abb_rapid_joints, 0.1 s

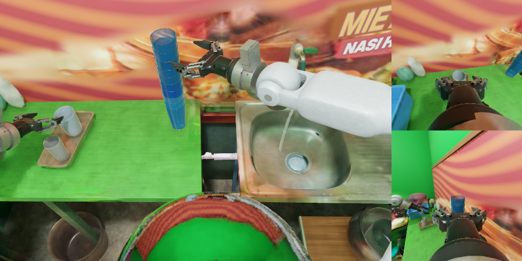R joints -141 -56 98 94 102 4 0, 646 93 385, 59 80 -14, 80 -59 -1, 100. L joints 31 1 22 -83 -83 20 15, 601 557 166, 81 -13 -57, -16 -99 0, 96. Camera -7 -1 936, 57 7 -82, 3 -100 -6
T_ROB_R: MoveAbsJ [-140.9,-55.8,98.3,93.9,102.0,4.1,0.4], vmax, fine, tool0;
T_ROB_R: g_MoveTo 100.5;
T_ROB_L: MoveAbsJ [31.0,0.6,21.7,-82.5,-83.0,20.2,15.1], vmax, fine, tool0;
T_ROB_L: g_MoveTo 96.0;

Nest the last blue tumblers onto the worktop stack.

T_ROB_R: MoveAbsJ [-140.3,-54.8,98.2,95.0,101.8,3.8,0.6], vmax, fine, tool0;
T_ROB_R: g_MoveTo 101.6;
T_ROB_L: MoveAbsJ [31.0,1.3,21.7,-83.0,-83.5,20.3,15.3], vmax, fine, tool0;
T_ROB_L: g_MoveTo 95.8;
